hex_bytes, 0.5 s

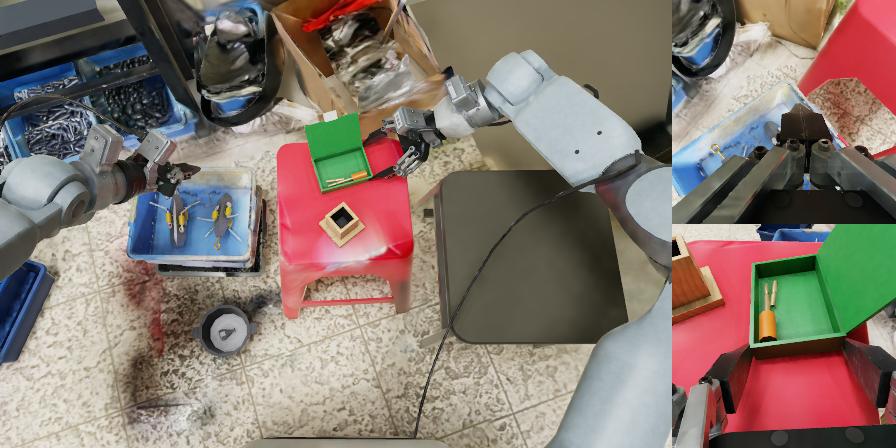R 48 855 401, -79 58 -19, -23 0 97, 68. L -268 833 378, 42 78 46, 79 -7 -61, 0. Camera 1285, -1 95 31, 100 1 0

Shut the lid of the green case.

80280280380080080082DAB98E9968571955B52FFF
